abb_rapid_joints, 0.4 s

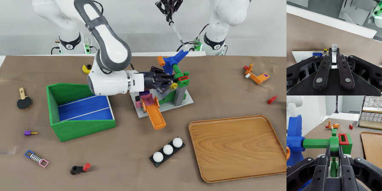R joints 9 21 24 -112 83 117 -130, 438 112 178, -29 92 -26, 95 30 0, 18. L joints -79 -44 -8 -148 9 104 82, 106 117 230, 25 8 -97, -29 96 1, 11. Camera 1030 -45 896, -58 3 -82, 2 100 2
T_ROB_R: MoveAbsJ [9.1,21.4,23.7,-112.3,82.7,117.4,-130.0], vmax, fine, tool0;
T_ROB_R: g_MoveTo 17.9;
T_ROB_L: MoveAbsJ [-78.9,-43.6,-8.5,-148.0,9.4,103.7,81.7], vmax, fine, tool0;
T_ROB_L: g_MoveTo 11.3;

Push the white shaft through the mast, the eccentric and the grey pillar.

T_ROB_R: MoveAbsJ [9.0,21.5,23.7,-112.4,82.5,117.3,-129.9], vmax, fine, tool0;
T_ROB_R: g_MoveTo 0.1;
T_ROB_L: MoveAbsJ [-78.0,-33.0,-11.3,-144.9,9.8,110.8,77.7], vmax, fine, tool0;
T_ROB_L: g_MoveTo 0.0;
